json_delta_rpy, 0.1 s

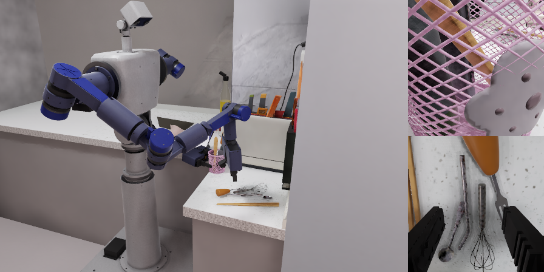R 487 -57 91, 8 9 -99, -46 88 4, 37. L 344 145 37, 94 -34 -8, -34 -94 1, 81. Camera 756 -1148 670, -32 88 -34, 94 34 0

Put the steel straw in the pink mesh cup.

{"right": {"position": {"x": 2.5, "y": 0.5, "z": -9.0}, "grip": 0.44}, "left": {"grip": 0.90}}
